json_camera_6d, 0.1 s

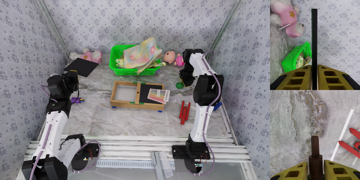R 328 -37 954, 11 62 78, 27 74 -62, 17. L -321 -90 784, 3 -69 73, 13 -72 -68, 6. Camera 869, -1 -56 -83
{"right": {"position": [0.328, -0.037, 0.954], "rotation": [0.957, -0.276, 0.086, 0.269, 0.738, -0.619], "gripper": 0.017}, "left": {"position": [-0.321, -0.090, 0.784], "rotation": [-0.991, -0.114, -0.073, 0.133, -0.719, -0.682], "gripper": 0.006}}

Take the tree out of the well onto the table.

{"right": {"position": [0.377, -0.066, 0.992], "rotation": [0.965, -0.257, 0.048, 0.242, 0.807, -0.538], "gripper": 0.000}, "left": {"position": [-0.321, -0.090, 0.784], "rotation": [-0.991, -0.115, -0.072, 0.133, -0.719, -0.682], "gripper": 0.000}}
